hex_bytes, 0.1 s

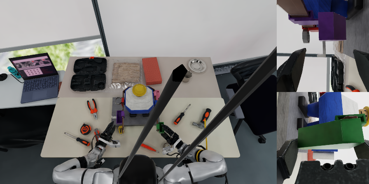R 132 857 250, -69 7 72, -1 -100 9, 77. L -140 872 278, 44 0 90, 0 100 0, 60. Camera 981, 0 87 49, 100 0 0

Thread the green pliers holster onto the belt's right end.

7B580C84B800800800903800800800800800800424
